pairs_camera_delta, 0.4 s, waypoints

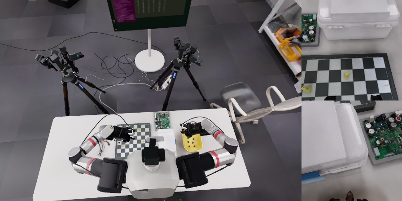R 278 263 1361, -64 28 71, 19 -84 50, 15. L -147 293 1300, 74 34 59, 2 85 -52, 29. Camera 1497, -1 -48 -88

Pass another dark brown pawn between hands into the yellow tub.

R: position x=+51 y=-4 z=+79 rotation rx=-3.5 ry=+23.2 rz=-10.2 grip=-15 | L: position x=-88 y=+16 z=+28 rotation rx=-0.4 ry=-24.7 rz=+11.5 grip=+1
